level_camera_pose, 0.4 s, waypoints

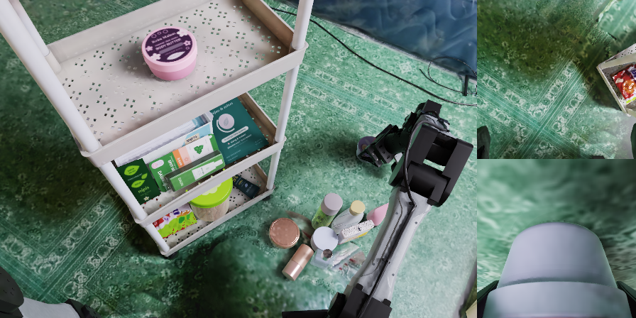R 399 903 549, -34 87 36, -72 1 -70, 76. L -442 456 285, -1 89 46, 100 -2 6, 98. Camera 945, 0 87 49, 100 0 0
R600726387466587536428501430076 L390614321499589546600498506098

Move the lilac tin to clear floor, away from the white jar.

R600726387466588534429499430098
